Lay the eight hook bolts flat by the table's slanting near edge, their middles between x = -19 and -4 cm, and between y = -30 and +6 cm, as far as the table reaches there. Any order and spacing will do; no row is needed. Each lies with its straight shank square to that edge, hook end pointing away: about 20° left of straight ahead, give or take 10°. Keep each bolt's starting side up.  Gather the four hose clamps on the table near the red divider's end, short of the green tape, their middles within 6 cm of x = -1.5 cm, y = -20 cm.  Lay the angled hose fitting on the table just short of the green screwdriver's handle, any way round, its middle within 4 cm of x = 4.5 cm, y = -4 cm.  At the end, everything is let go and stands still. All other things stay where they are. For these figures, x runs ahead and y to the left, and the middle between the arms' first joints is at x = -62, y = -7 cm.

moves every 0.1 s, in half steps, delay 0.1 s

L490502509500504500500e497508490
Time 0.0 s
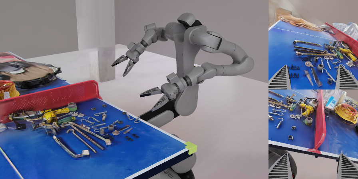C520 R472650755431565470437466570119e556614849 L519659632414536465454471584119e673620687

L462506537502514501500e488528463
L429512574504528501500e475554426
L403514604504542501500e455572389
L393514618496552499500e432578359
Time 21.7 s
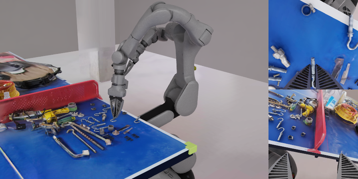C520 R472650755431565470437466570119e556614849 L476687648490598481591501459008e536536658

L500498504
L500498504
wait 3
L499492530500510500493
L501484558500520500493
L501484554500522500493
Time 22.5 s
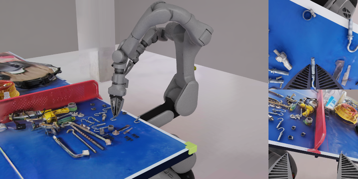C520 R472650755431565470437466570119e556614849 L476686653490598482589501455008e537535659

L499492553500522500493
L497498563499526502493
L498500555499522502493
L501500554498522499493
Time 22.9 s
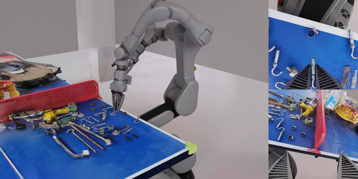C520 R472650755431565470437466570119e556614849 L476684665487598484581501442008e537533664

L499502566498526499493
L498502555500522500493
L500516549499520502493
L500530558499522502493
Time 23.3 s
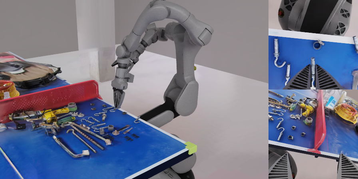C520 R472650755431565470437466570119e556614849 L476684676485598486572501430008e537533669

L502534556500522500493
L498536529500512500493
L496540509
L496534500499500502505
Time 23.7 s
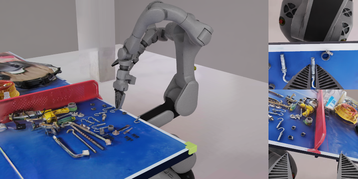C520 R472650755431565470437466570119e556614849 L477692685484598488564501423008e534537673

L494524498
L494512498499500502514e492514488
L493506495499500502509e494510483
L495468496500500500506
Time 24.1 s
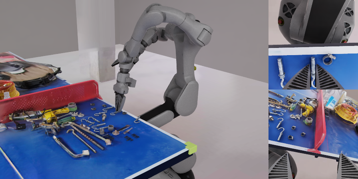C520 R472650755431565470437466570119e556614849 L477694685483598488564501423017e534538672

L497434497
L494448498
L495480496
hold
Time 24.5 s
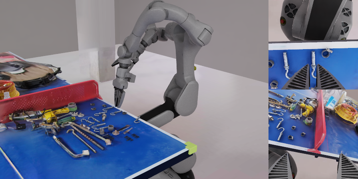C520 R472650755431565470437466570119e556614849 L476686685484598488563501423017e536535670

hold
hold
L499500497500496500500e500500500
L496502494504488500500e498502495
L487502489508476501500e497506486
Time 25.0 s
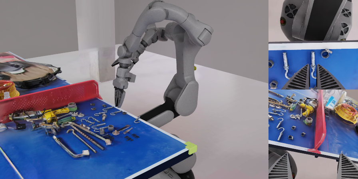C520 R472650755431565470437466570119e556614849 L477686684485598489566501425017e536535669

L476502484515462501500e494510476
L472502479519452501500e493512467
L463502473522444500500e493516461
L459502467523438500500e494518459
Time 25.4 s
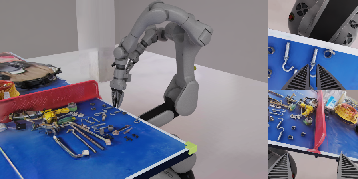C520 R472650755431565470437466570119e556614849 L474687682488599495583508445017e535536665

L455502461525432501500e496520456
L453502454528428500500e497522452
L450502447528426500500e498524450
L447500441528426500500e500526451
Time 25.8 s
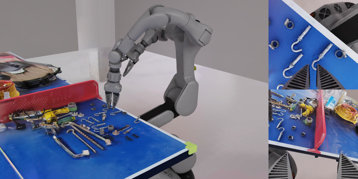C520 R472650755431565470437466570119e556614849 L466687674487599511599513498017e534541656

L449502436526428499500e501526451
L452502430523432500500e503526454
L459504429523436500500e503526458
L464502431522442500500e503524463
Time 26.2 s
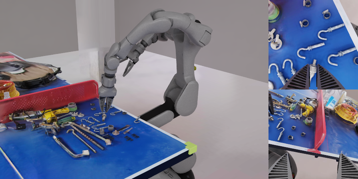C520 R472650755431565470437466570119e556614849 L458686664481596521591509541017e534545648

L467502436517450500500e504522467
L475504443513458499500e504520474
L484506453511468500500e503516480
L491506467506480500500e502510488
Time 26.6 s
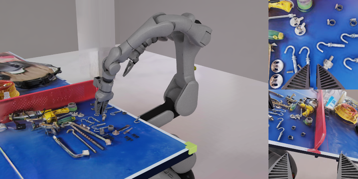C520 R472650755431565470437466570119e556614849 L452686654474593526573501569017e535548642

L496504483502492501500e500506494
L498502495
hold
hold
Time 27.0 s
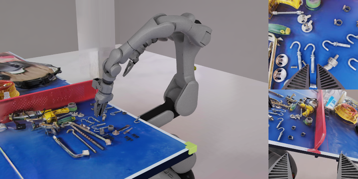C520 R472650755431565470437466570119e556614849 L451687651472593526568500573017e535550641

hold
L488526508
L484546515
L485546516
L492530510
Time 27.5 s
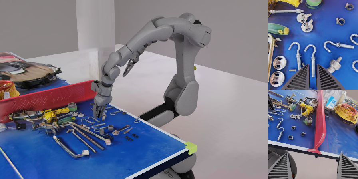C520 R472650755431565470437466570119e556614849 L449693653472593526568500573017e533553642

L495518507
L497510503
L497504501
L497500501500500500483
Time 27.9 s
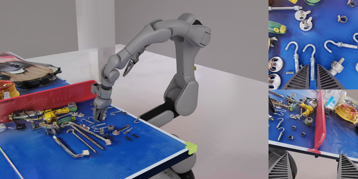C520 R472650755431565470437466570119e556614849 L449695653472593526568500573017e532556643

L497500501500500500483
L497500501500500500493
L499500502500500500493
L499500502501500498493
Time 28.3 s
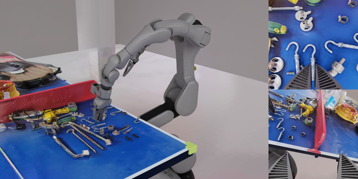C520 R472650755431565470437466570119e556614849 L449695653472593525568501573008e532556643

L500466500
L503434499e521456491
L499446497e519464490
L501478492
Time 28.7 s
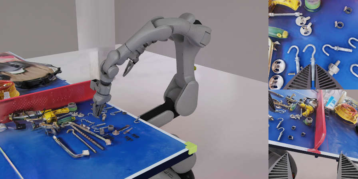C520 R472650755431565470437466570119e556614849 L448687654472592526568500573008e533552642

L505498493
L504500495
L504500495
L504500495
hold
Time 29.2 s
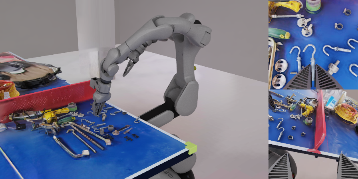C520 R472650755431565470437466570119e556614849 L448687654472593526568500573008e534550642

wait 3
L518490505500484500493
L534480511500468500493
L542482514500462500493
L541490511499462502493
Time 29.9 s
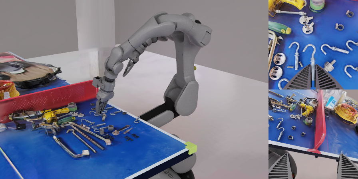C520 R472650755431565470437466570119e556614849 L454685655469593520554500584008e539545639

L542496514499460502493
L543494516500460500493
L542496514500462500493
L537494514501462503493
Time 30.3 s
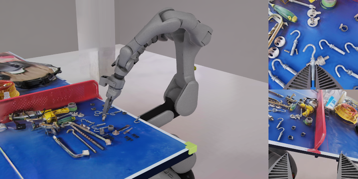C520 R472650755431565470437466570119e556614849 L464685658465593510529501596008e544540635

L537494516501460503493
L536494518501460503493
L537496516501462503493
L537496516502462501493
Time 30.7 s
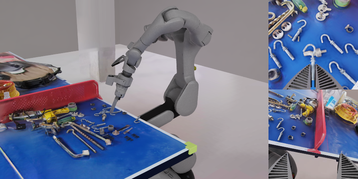C520 R472650755431565470437466570119e556614849 L471685660463593501504500600008e547538632

L537496514500460500493
L537498514499460502493
L542502514500460500493
L544504514500458500493
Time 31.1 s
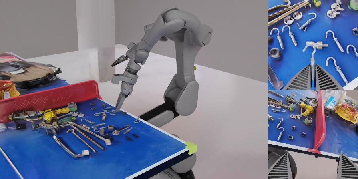C520 R472650755431565470437466570119e556614849 L479684663464593491477500597008e548539631

L544508514500458500493
L546512513500460500493
L547526511500460500493
L549538512500460500493e459560508
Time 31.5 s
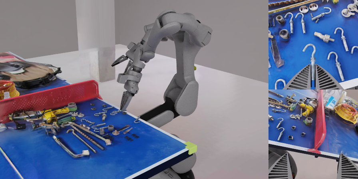C520 R472650755431565470437466570119e556614849 L488685666467592480447500585008e543544633

L535546509501476498493e464560504
L520552503501492496493
L504536500499498497505
L499522497
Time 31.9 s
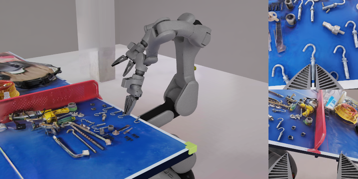C520 R472650755431565470437466570119e556614849 L492693668471593477439500580008e538551634

L499510497499498502514
L499506497499498502509
L500484500500498500506
L500462500e519480484
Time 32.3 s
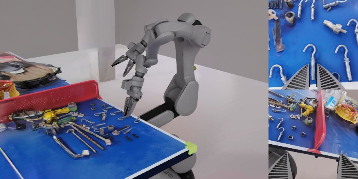C520 R472650755431565470437466570119e556614849 L492694668470593477439500579017e538552634

L501456498500500500518e523474483
L501462496500500500518
L501476498500500500510
L501490498
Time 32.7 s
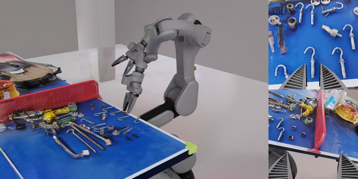C520 R472650755431565470437466570119e556614849 L492687668470593477439500579033e541549632

L503500497
L503500497
L503500499
L503502499
hold
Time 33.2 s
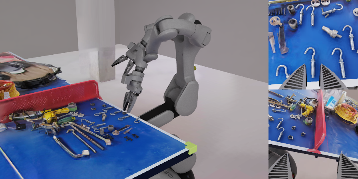C520 R472650755431565470437466570119e556614849 L492686668470593477439500579033e541548632

hold
L493500506499508504500e497496507
L481498527496532511500e491484524
L478496554493562519500e488470543
L496496573491576518500e488462553
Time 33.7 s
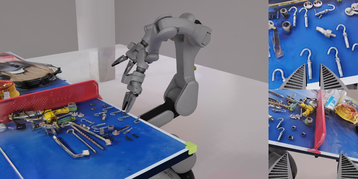C520 R472650755431565470437466570119e556614849 L489687672459590482457498590033e540545636

L519498574493570512500e491464552
L525500552495548507500e495474536
L514498525499522502500e500486517
L503498508500506500500
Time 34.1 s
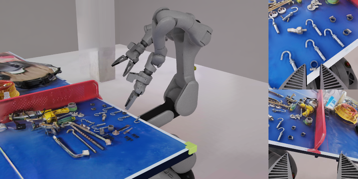C520 R472650755431565470437466570119e556614849 L492687682450587495490500600033e539541643

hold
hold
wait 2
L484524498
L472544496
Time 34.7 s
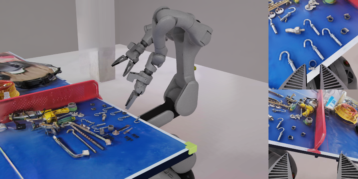C520 R472650755431565470437466570119e556614849 L491688682450586495490500600033e538542644

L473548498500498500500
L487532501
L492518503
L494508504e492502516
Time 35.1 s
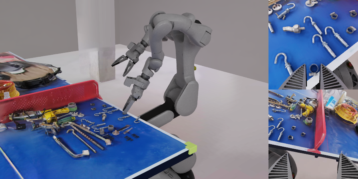C520 R472650755431565470437466570119e556614849 L488694681451587494490501599033e535546645

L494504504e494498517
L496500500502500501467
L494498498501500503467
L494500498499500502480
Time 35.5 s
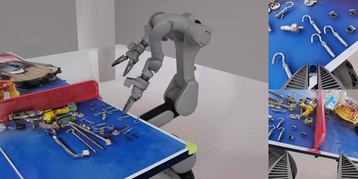C520 R472650755431565470437466570119e556614849 L488695682451587495490500599021e534547647

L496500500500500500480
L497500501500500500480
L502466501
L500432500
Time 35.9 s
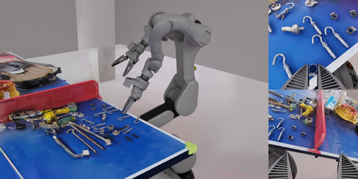C520 R472650755431565470437466570119e556614849 L487694682450587495490500599021e534546647

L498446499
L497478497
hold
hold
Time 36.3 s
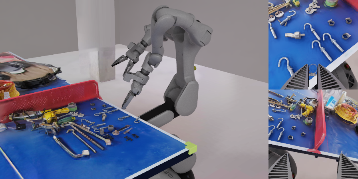C520 R472650755431565470437466570119e556614849 L487687682450586495490500599021e539539645

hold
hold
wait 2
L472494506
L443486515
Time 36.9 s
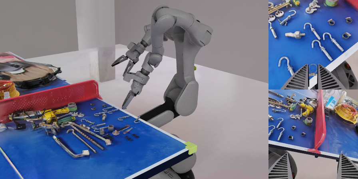C520 R472650755431565470437466570119e556614849 L487686682450587495490500599021e539539646

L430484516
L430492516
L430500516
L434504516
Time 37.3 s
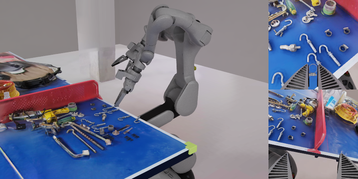C520 R472650755431565470437466570119e556614849 L474684685450586494490501599021e538539648

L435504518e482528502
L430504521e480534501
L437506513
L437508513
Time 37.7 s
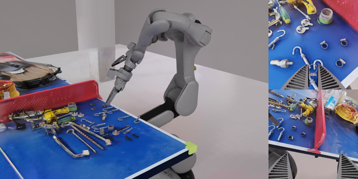C520 R472650755431565470437466570119e556614849 L460683688450586495490500599021e535543650

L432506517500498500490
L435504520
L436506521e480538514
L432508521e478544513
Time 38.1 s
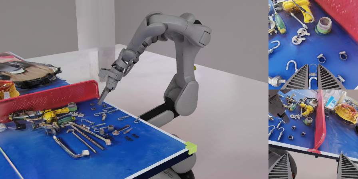C520 R472650755431565470437466570119e556614849 L447683692450586494489500599021e531547654

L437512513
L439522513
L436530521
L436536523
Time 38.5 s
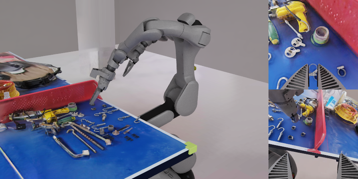C520 R472650755431565470437466570119e556614849 L432686694450586494488501599021e527556659

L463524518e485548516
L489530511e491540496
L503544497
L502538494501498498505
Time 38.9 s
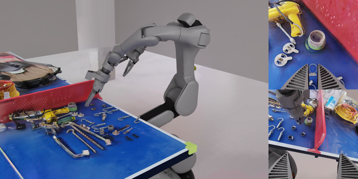C520 R472650755431565470437466570119e556614849 L428691697450587494489500599021e524563663

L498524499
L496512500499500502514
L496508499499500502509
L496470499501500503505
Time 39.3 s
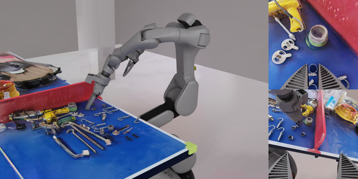C520 R472650755431565470437466570119e556614849 L428694697451587494488500599027e524565663

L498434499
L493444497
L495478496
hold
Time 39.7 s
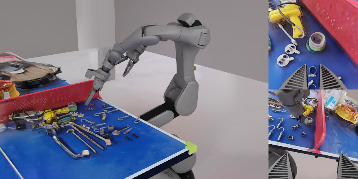C520 R472650755431565470437466570119e556614849 L427686697450586495489500599029e525561661

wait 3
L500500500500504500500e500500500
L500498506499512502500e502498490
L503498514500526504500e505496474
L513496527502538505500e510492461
